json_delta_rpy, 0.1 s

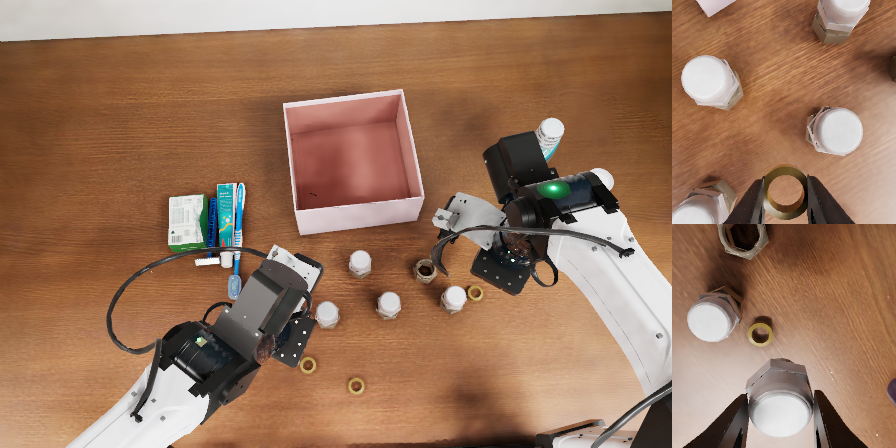R 266 -194 110, 6 0 -100, 85 -53 5, 30. L 217 87 89, 43 -26 -87, -49 -87 1, 20. Camera 18 17 894, 37 0 -93, -4 -100 -2

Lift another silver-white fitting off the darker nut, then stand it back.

{"right": {"position": {"x": -4.2, "y": -11.8, "z": 1.1}, "rotation": {"roll": -0.2, "pitch": 0.3, "yaw": -0.1}, "grip": 0.20}, "left": {"position": {"x": 4.6, "y": -12.2, "z": -0.5}, "rotation": {"roll": 0.1, "pitch": 0.0, "yaw": -1.0}, "grip": 0.09}}
